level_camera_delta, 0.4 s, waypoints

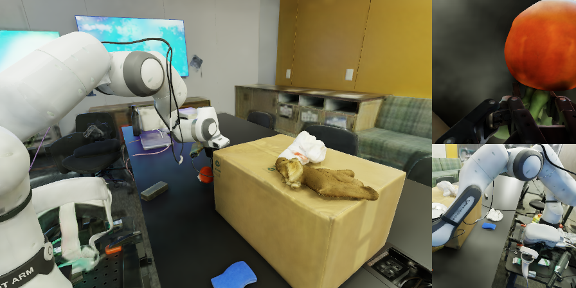R -11 507 925, 13 99 0, 0 0 100, 29. Camera 560, -1 35 94, 100 4 0

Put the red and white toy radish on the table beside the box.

R506516506500500500471
